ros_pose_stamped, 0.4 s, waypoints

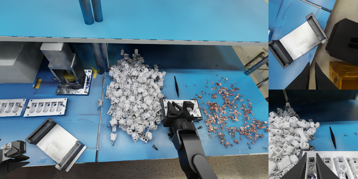R 632 -278 80, 95 0 -31, -2 -100 -6, 17. L 452 205 133, 11 -32 -94, -94 -34 0, 9. Camera 432 -68 553, 50 -10 -86, -7 -99 8
right_pose: {position: {x: 0.6319, y: -0.2777, z: 0.0796}, orientation: {x: -0.810, y: 0.024, z: -0.585, w: 0.017}}
right_gripper: {position: 0.0170}
left_pose: {position: {x: 0.4520, y: 0.2047, z: 0.1333}, orientation: {x: 0.808, y: -0.564, z: 0.141, w: 0.101}}
left_gripper: {position: 0.0091}

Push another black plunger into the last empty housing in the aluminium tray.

right_pose: {position: {x: 0.6340, y: -0.2789, z: 0.0827}, orientation: {x: -0.823, y: 0.024, z: -0.567, w: 0.011}}
right_gripper: {position: 0.0164}
left_pose: {position: {x: 0.4520, y: 0.2048, z: 0.1332}, orientation: {x: 0.808, y: -0.563, z: 0.141, w: 0.101}}
left_gripper: {position: 0.0092}
